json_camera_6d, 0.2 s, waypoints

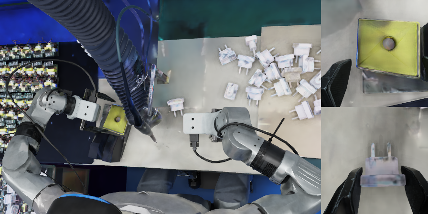R 132 52 821, -11 13 98, 2 -99 14, 43. L -149 23 910, 78 24 57, -26 97 -5, 78. Camera 860, -29 -12 -95
{"right": {"position": [0.132, 0.052, 0.821], "rotation": [-0.993, -0.031, -0.111, 0.016, -0.990, 0.137], "gripper": 0.043}, "left": {"position": [-0.149, 0.023, 0.910], "rotation": [0.564, 0.107, -0.819, -0.257, 0.965, -0.051], "gripper": 0.078}}

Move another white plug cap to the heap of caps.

{"right": {"position": [0.133, 0.051, 0.821], "rotation": [-0.993, -0.026, -0.111, 0.010, -0.990, 0.143], "gripper": 0.038}, "left": {"position": [-0.161, 0.019, 0.892], "rotation": [0.564, 0.113, -0.818, -0.268, 0.962, -0.052], "gripper": 0.082}}
